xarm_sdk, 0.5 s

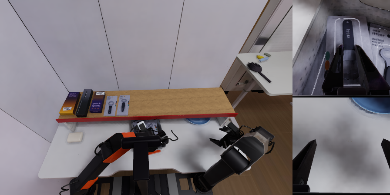R 203 -417 119, 62 41 -67, 56 -83 1, 92. L 302 9 42, 81 29 -51, 39 -92 10, 18. Camera -106 -14 840, 64 -2 -77, -5 -100 -1
right.set_servo_cartesian([203.0, -416.8, 119.3, 179.3, -47.9, 34.4])
right.set_gripper_position(842)
left.set_servo_cartesian([301.7, 9.1, 41.9, 169.4, -58.7, 32.0])
left.set_gripper_position(162)

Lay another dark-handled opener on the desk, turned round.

right.set_servo_cartesian([203.0, -416.8, 119.2, 179.3, -47.9, 34.4])
right.set_gripper_position(850)
left.set_servo_cartesian([304.1, 9.3, 85.3, 168.7, -59.1, 33.1])
left.set_gripper_position(0)
